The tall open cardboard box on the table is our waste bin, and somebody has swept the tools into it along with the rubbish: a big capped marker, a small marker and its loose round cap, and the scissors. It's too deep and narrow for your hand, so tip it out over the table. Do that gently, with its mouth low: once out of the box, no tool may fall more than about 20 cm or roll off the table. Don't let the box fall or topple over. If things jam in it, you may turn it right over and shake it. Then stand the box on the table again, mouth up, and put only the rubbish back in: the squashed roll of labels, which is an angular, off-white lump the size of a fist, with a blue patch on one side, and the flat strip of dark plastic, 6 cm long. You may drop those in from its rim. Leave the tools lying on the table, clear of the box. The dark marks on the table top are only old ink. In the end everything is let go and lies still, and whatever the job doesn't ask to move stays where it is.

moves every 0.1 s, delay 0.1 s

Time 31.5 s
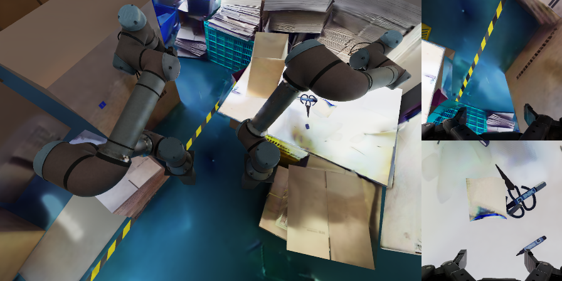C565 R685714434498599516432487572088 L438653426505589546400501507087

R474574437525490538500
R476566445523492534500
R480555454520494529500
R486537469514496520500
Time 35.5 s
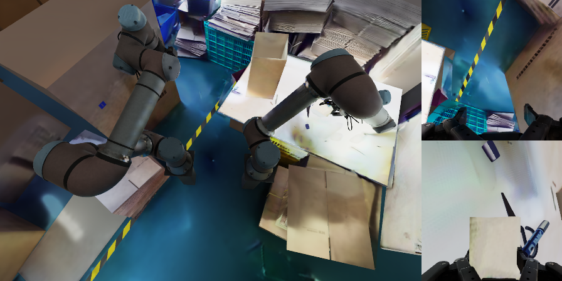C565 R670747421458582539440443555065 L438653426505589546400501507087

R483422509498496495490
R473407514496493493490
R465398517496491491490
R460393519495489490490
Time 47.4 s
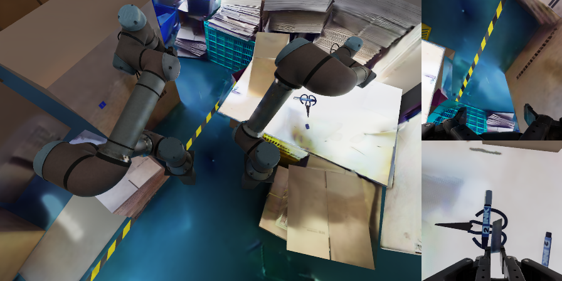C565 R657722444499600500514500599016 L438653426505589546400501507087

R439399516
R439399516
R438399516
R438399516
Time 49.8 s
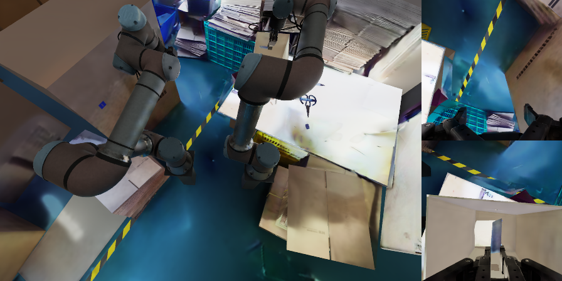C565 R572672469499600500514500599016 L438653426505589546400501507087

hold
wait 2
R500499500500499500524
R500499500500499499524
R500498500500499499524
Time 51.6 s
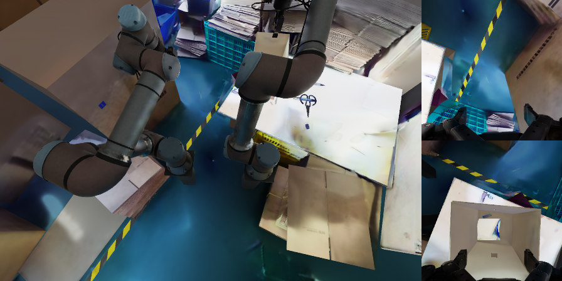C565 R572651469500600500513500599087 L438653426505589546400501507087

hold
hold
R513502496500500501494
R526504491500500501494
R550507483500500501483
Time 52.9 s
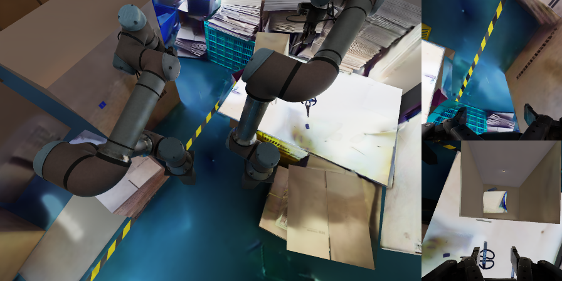C565 R614661454500600500515500599048 L438653426505589546400501507087

R570580473500501500486
R559590476500501500491
R552597479500501500493
R548602481
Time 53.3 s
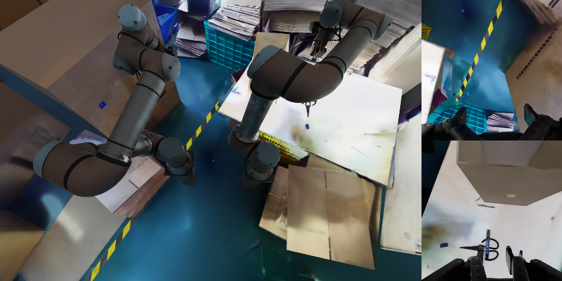C565 R630680448500600500516500599034 L438653426505589546400501507087

R545604482
R542606482
R540607483
R533605485499501500500
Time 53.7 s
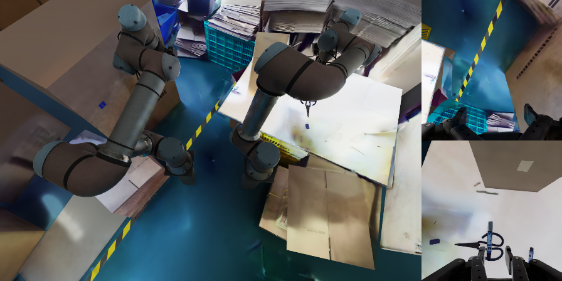C565 R641704444500600500516500599034 L438653426505589546400501507087

R528602487
R519586490
R512571493
R506549495
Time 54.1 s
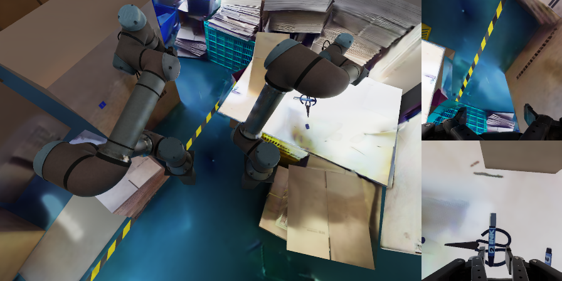C565 R647727441500600500517500599034 L438653426505589546400501507087

R503531497
R501518498
R501509498
R500505499
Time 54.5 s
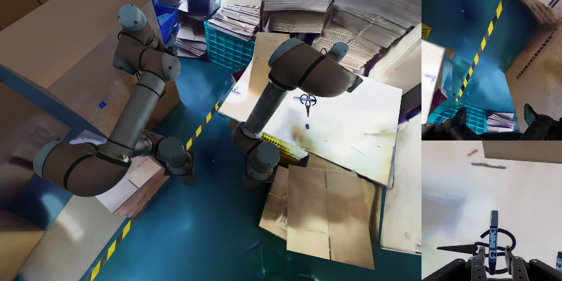C565 R648734441500600500517500599034 L438653426505589546400501507087

R500503499
R500502499
hold
hold
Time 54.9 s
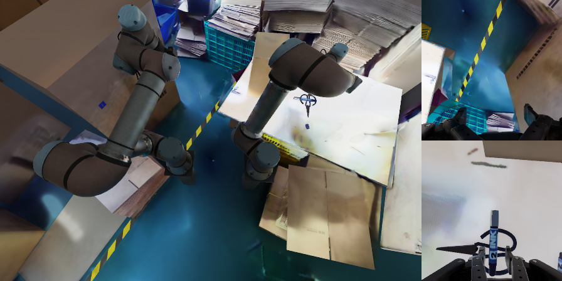C565 R648734440500600500517501599034 L438653426505589546400501507087

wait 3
R500513499
R499526499
R499539499
R499548499
R499543499
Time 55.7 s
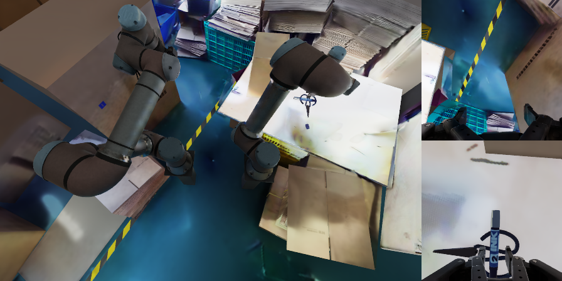C565 R648741440500600499517501599034 L438653426505589546400501507087

R500536499
R500525500
R500517500
R500511500
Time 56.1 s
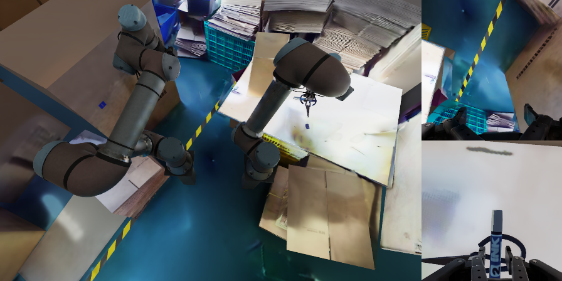C565 R648749440500600499517501599034 L438653426505589546400501507087

R500508500
R500505500500500500466
R500503500500500500466
R500502500500500500466
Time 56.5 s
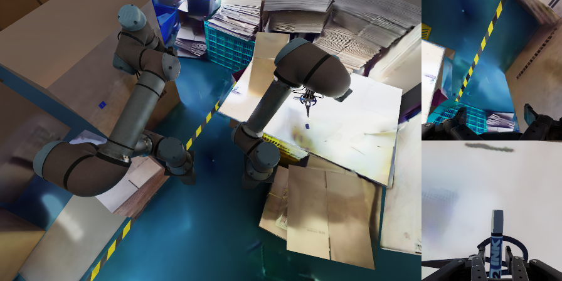C565 R648751440500600499517501599034 L438653426505589546400501507087

hold
R500501500500500500479
R500500500500500500482
R500500500500500500482
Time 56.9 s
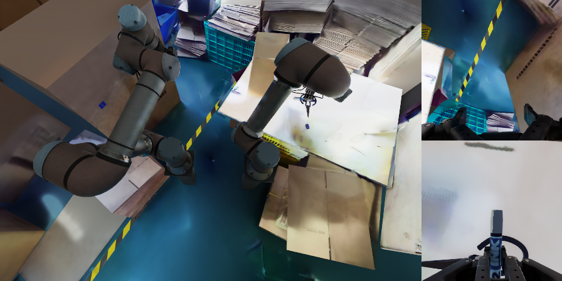C565 R648751440500600500517500599018 L438653426505589546400501507087

R500500500500500500482
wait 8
R501489507
R502479515
R506479535
R509481554
R512490567
R513499575
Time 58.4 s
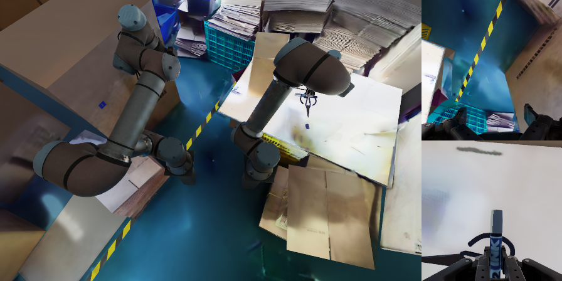C565 R650747449500600499517501599018 L438653426505589546400501507087

R510513562
R507525546
R504524529
R502519516
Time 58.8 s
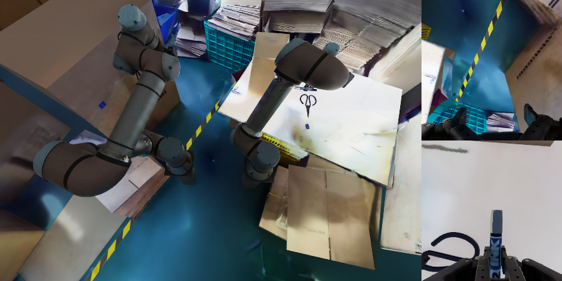C565 R652750462500600499517501599018 L438653426505589546400501507087

R501511509501500500514
R500505505501500500514
R500502503501500500514
R500501502500500500514
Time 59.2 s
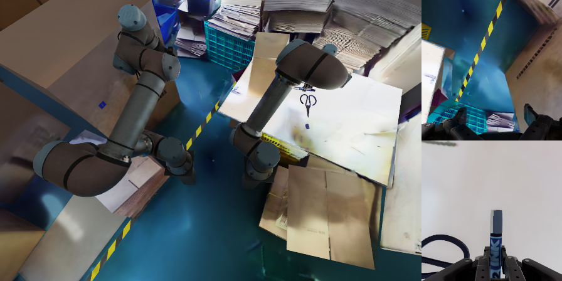C565 R653753464500600500517500599022 L438653426505589546400501507087

R499500501500500500510
R500499501
hold
hold
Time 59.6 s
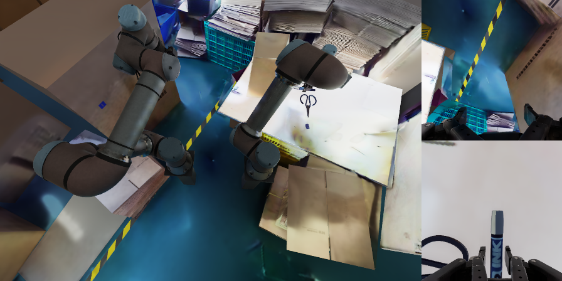C565 R652753464500600500517500599032 L438653426505589546400501507087

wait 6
R500488500
R500477500
R500459500500500500511
R500444500500500500511
R500435500500500500530
R500430500500500500530
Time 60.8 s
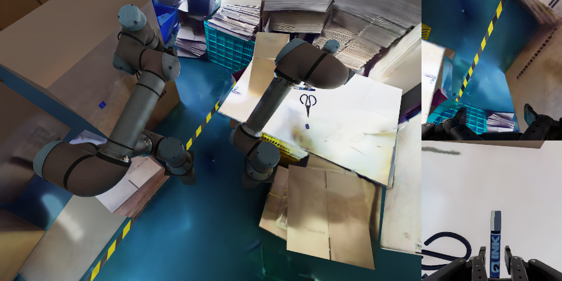C565 R653743464500600500517501599040 L438653426505589546400501507087

R500438500500500500522
R500447500500500500519
R500463500500500500507
R500477500
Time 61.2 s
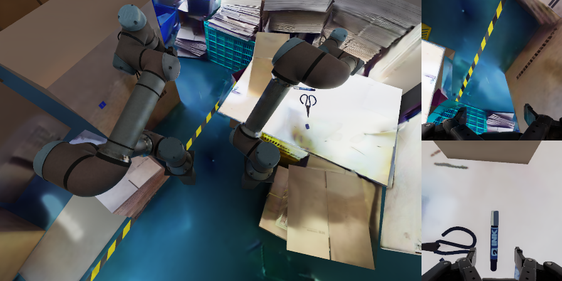C565 R653729464500600499517501599062 L438653426505589546400501507087

R500487500
R500493500
R500496500
hold
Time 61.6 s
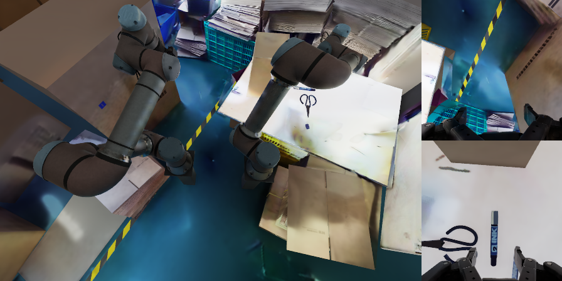C565 R653726464500600499517501599062 L438653426505589546400501507087

hold
hold
hold
hold
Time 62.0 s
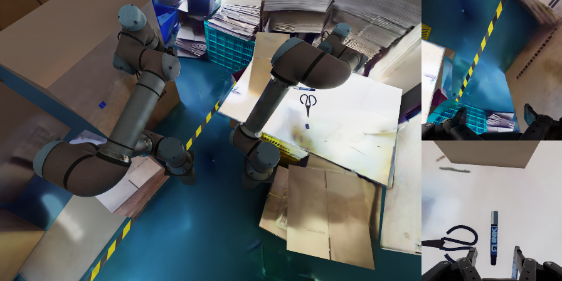C565 R653725464500600499517501599062 L438653426505589546400501507087

hold
hold
hold
hold
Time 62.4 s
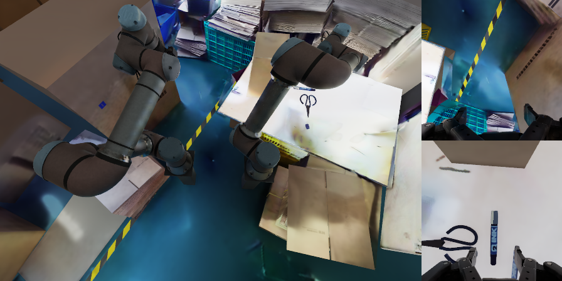C565 R653725465500600500517500599062 L438653426505589546400501507087

hold
hold
hold
hold
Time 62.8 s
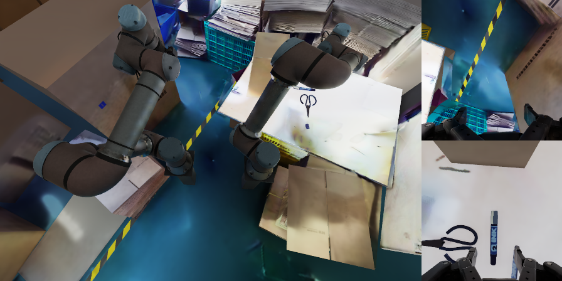C565 R653725464500600500517500599062 L438653426505589546400501507087

hold
hold
hold
hold
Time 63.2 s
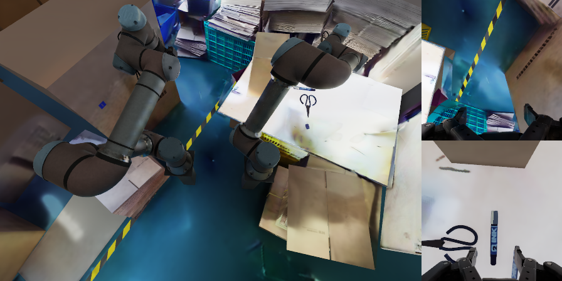C565 R653725464500600500517500599062 L438653426505589546400501507087

done
